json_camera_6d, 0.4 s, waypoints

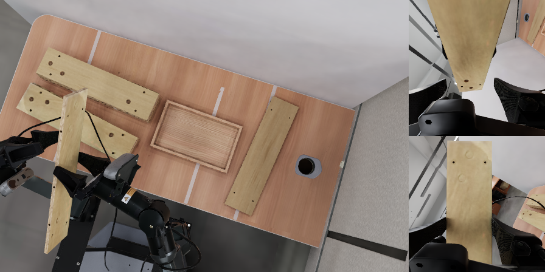R -297 63 1058, -85 -53 5, 23 -27 93, 91. L -346 15 1050, 96 -25 -15, 9 -24 97, 99. Camera 1521, 0 -13 -99
{"right": {"position": [-0.297, 0.063, 1.058], "rotation": [0.479, -0.802, -0.356, 0.232, -0.275, 0.933], "gripper": 0.091}, "left": {"position": [-0.346, 0.015, 1.050], "rotation": [0.274, 0.939, 0.208, 0.092, -0.241, 0.966], "gripper": 0.099}}

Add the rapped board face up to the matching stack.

{"right": {"position": [-0.306, 0.063, 1.047], "rotation": [0.472, -0.828, -0.304, 0.150, -0.265, 0.953], "gripper": 0.051}, "left": {"position": [-0.344, 0.013, 1.040], "rotation": [0.259, 0.941, 0.217, 0.144, -0.260, 0.955], "gripper": 0.100}}
